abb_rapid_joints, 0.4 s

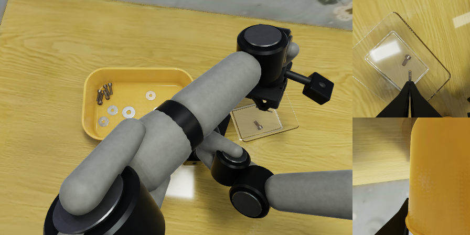R joints -65 20 -111 -90 -76 39 -48, 480 -17 65, 82 6 -57, 3 99 13, 3. L joints -52 -13 -56 -49 -20 17 -86, 453 -158 93, -33 -19 -93, -84 50 20, 1. Camera 269 68 656, 28 -7 -96, -5 -100 6
T_ROB_R: MoveAbsJ [-64.8,20.2,-111.2,-90.0,-76.1,38.9,-47.7], vmax, fine, tool0;
T_ROB_R: g_MoveTo 3.1;
T_ROB_L: MoveAbsJ [-51.9,-13.2,-56.2,-49.4,-20.0,17.4,-85.5], vmax, fine, tool0;
T_ROB_L: g_MoveTo 1.5;

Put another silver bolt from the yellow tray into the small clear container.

T_ROB_R: MoveAbsJ [-64.8,20.2,-111.3,-90.1,-75.9,38.6,-47.9], vmax, fine, tool0;
T_ROB_R: g_MoveTo 0.0;
T_ROB_L: MoveAbsJ [-52.5,-15.1,-56.4,-47.2,-19.3,15.8,-85.8], vmax, fine, tool0;
T_ROB_L: g_MoveTo 0.0;
